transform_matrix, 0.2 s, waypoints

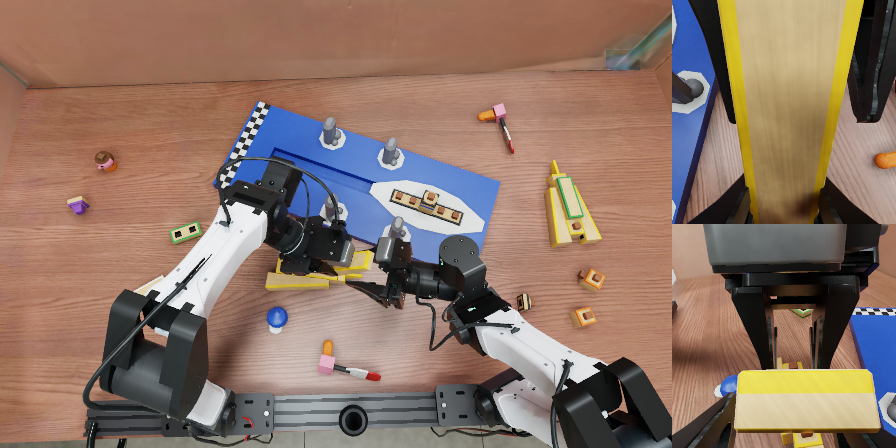R 229 -9 166, 26 94 -23, 96 -28 -5, 52. L 247 30 140, -22 -64 -74, -96 29 3, 31. Camera 32 32 909, 36 -1 -93, -4 -100 0
right matrix: 0.108 0.959 0.261 0.229 0.213 -0.278 0.937 -0.009 0.971 -0.046 -0.234 0.166; gripper: 0.052
left matrix: -0.196 -0.957 -0.215 0.247 -0.713 0.290 -0.638 0.030 0.673 0.028 -0.739 0.140; gripper: 0.031

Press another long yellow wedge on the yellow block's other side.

right matrix: 0.083 0.958 0.274 0.236 0.195 -0.286 0.938 -0.006 0.977 -0.024 -0.210 0.177; gripper: 0.051
left matrix: -0.203 -0.954 -0.220 0.246 -0.688 0.299 -0.662 0.027 0.697 0.017 -0.717 0.149; gripper: 0.018
